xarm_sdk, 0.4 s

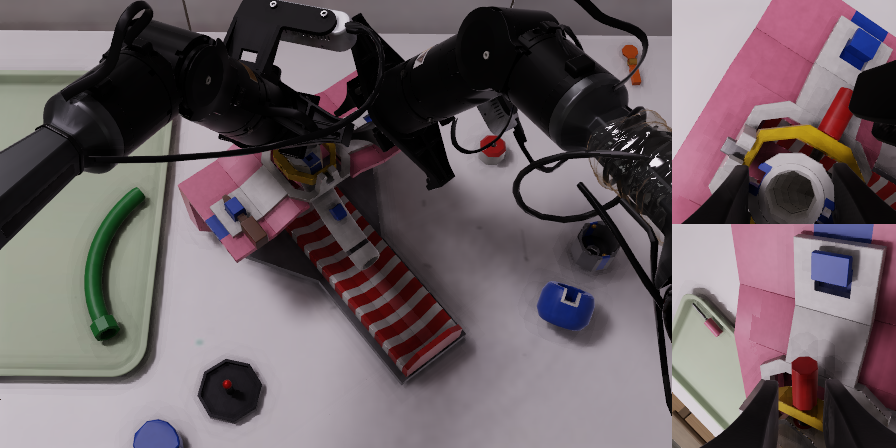R 412 -6 161, 23 52 -82, -68 -52 -52, 19. L 400 51 168, 32 -32 -89, -35 -91 20, 34. Camera -28 -8 864, 43 2 -90, 2 -100 -1
right.set_servo_cartesian([412.3, -5.7, 160.6, -147.9, 13.9, -44.3])
right.set_gripper_position(160)
left.set_servo_cartesian([400.2, 51.2, 167.6, 167.4, -24.1, -15.7])
left.set_gripper_position(289)

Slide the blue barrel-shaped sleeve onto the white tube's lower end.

right.set_servo_cartesian([412.5, -5.9, 160.4, -147.9, 13.9, -44.3])
left.set_servo_cartesian([400.6, 51.7, 167.4, 166.0, -23.4, -15.4])
left.set_gripper_position(200)
